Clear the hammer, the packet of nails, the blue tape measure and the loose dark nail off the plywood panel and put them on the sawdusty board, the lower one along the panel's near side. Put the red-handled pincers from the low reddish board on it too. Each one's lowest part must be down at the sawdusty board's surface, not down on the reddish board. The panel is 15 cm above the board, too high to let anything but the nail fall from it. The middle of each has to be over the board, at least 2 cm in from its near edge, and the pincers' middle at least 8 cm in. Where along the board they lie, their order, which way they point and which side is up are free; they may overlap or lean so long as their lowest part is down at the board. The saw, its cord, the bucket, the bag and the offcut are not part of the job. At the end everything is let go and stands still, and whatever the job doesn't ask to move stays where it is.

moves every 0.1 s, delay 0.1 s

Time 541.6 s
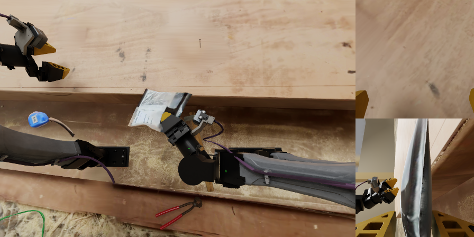C580 R487602270441523578524596490029 L397605324551577539561500421092

R496503475492485505490
R491510479491483505490
R484516483491482506490
R477521487491481506490
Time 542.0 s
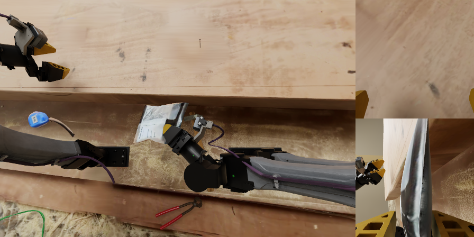C580 R487611263432533565534593488029 L397605324551577539561500421092

R473517491492483509490
R471511494492483511490
R468502495493482514490
R469488495494485517490
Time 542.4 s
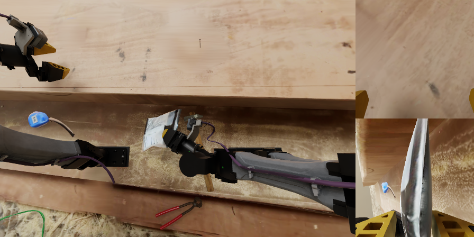C580 R483629261428548550547587484029 L397605324551577539561500421092

R472483495497488518490
R473479495499491519490
R475482497500493519490
R479486499500495517490
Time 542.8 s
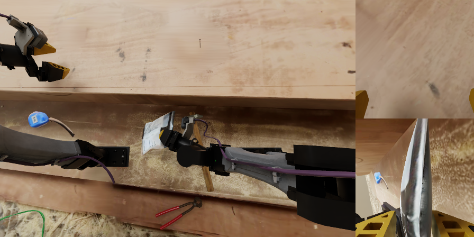C580 R479634260423547543545588484029 L397605324551577539561500421092

R483488499500496515490
R487487499500497512490
R490489499500497510490
R492491499500497509490
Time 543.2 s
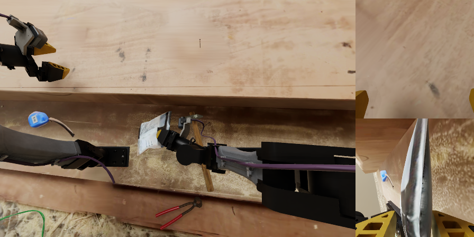C580 R477635261421543543541590485029 L397605324551577539561500421092

R493493499500497508490
R494495499499498507490
R495497499499498506490
R496499499499498505490
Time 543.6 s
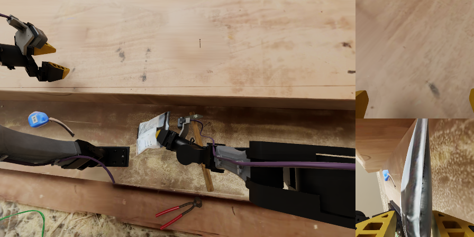C580 R476636261419540543538591485029 L397605324551577539561500421092

R497498498499498505490
R498497498499497504490
R498497498499497503490
R499496498499497503490
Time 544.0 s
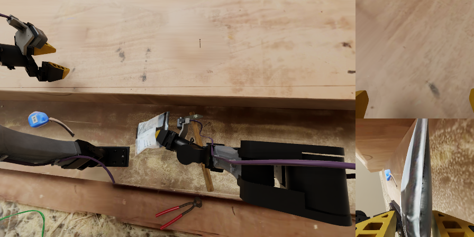C580 R475636261418539543536592485029 L397605324551577539561500421092

R499496498499498503490
R499496498499498503490
R499496498499498503490
R499496498499497503490
R499496498499497503490
R499496498499498502490
R499496498499498502490
R499496498499498502490
R499496498499498502490
R499496498499498502490
R499496498499498502490
R499496498499498502490
R499496498499498502490
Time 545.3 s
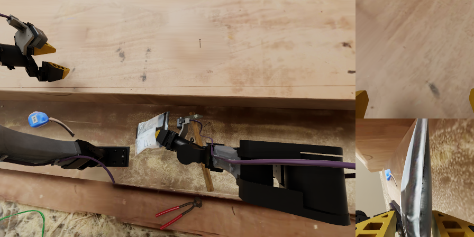C580 R475636261418538543536592485029 L397605324551577539561500421092

R499496498
R500496498
R500496498
R500496498
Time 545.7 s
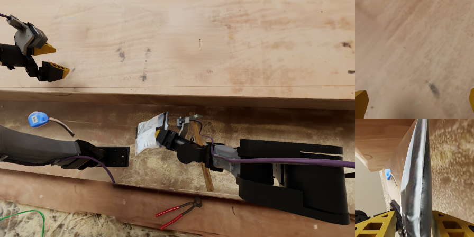C580 R475636261418539542536592485029 L397605324551577539561500421092

R500496498
R500496498
R500497498
R499497498
R499496499
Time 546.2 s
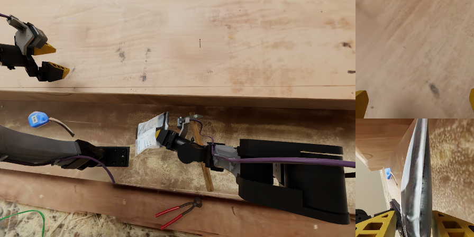C580 R475636260417538541535592485029 L397605324551577539561500421092

R499497499
R499497499
R500499499500500500514
R501501498499500498500
R503503498498500497534
R505505499498501495522
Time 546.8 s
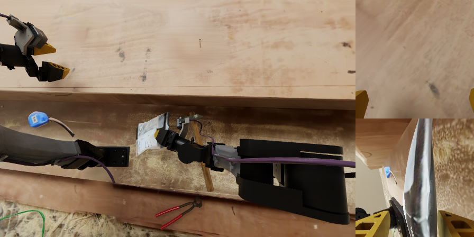C580 R475637260417539540536592485047 L397605324551577539561500421092

R506505499498502495537
R507503499498502495526
R514502496498502495516
R522501494498503494500
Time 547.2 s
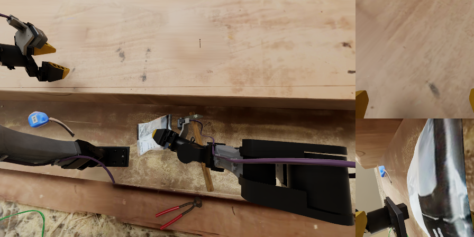C580 R477638259418544538540590484089 L397605324551577539561500421092

R529501490497503494500
R532501486497502493500
R538508486498503490500
R542514488498504487500
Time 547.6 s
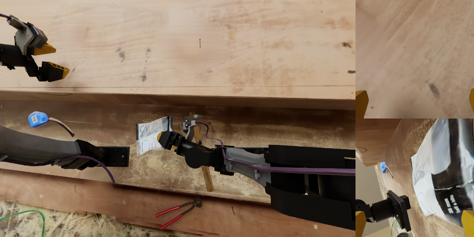C580 R483634255417544535539590481090 L397605324551577539561500421092

R536507494503500487500
R528497499508496487500
R522487501513490487500
R520485498516484484500
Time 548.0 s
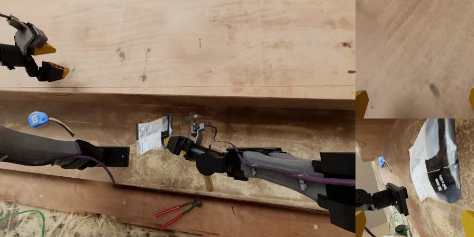C580 R489627251415543531541590486090 L397605324551577539561500421092

R518495490517481481500
R514505484518480479500
R505515477518478479500
R499517475518478481500
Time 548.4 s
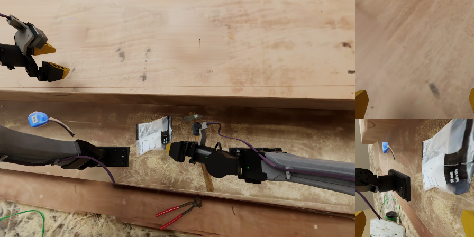C580 R492622247414546523549587507090 L397605324551577539561500421092

R493517468518477484500
R489518465518477486500
R487519464519477487495
R486516465519477489495
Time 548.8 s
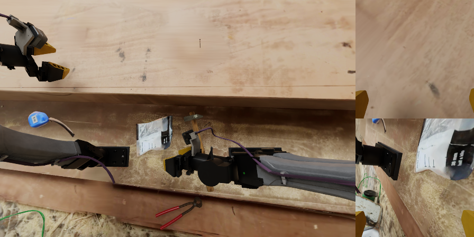C580 R489626236416553509553578532089 L397605324551577539561500421092

R484513465519478490495
R483512465518478491500
R485513466519478491500
R488516467519478490500
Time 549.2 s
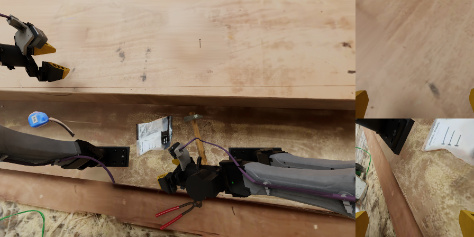C580 R484628225417556499547571552084 L397605324551577539561500421092

R493517469519478489500
R495518470520477489500
R499519472520477488495
R503521473520477488495
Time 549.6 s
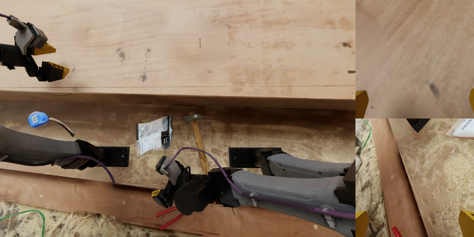C580 R479630215421560489536560571083 L397605324551577539561500421092

R506521475520477488495
R509522476521477488500
R512522475521477487500
R515522474521476487500
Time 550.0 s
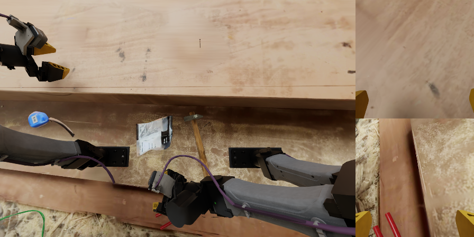C580 R479632206427566481520547586078 L397605324551577539561500421092

R521523473521476487500
R525524474521476487500
R530525476521477487495
R532524479522477487494
